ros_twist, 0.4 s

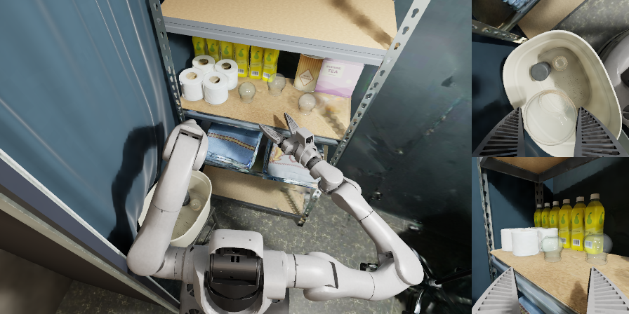R 588 -117 680, 82 57 -6, 57 -82 -2, 112. L 457 288 394, 0 21 -98, -74 -66 -14, 87. Camera -182 -8 1538, 56 3 -83, 6 -100 1

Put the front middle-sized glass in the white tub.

right_twist: {linear: {x: 0.091, y: 0.064, z: -0.007}, angular: {x: -0.01, y: -0.01, z: 0.00}}
right_gripper: {position: 0.113}
left_twist: {linear: {x: 0.000, y: 0.000, z: 0.000}, angular: {x: 0.00, y: 0.00, z: 0.00}}
left_gripper: {position: 0.082}
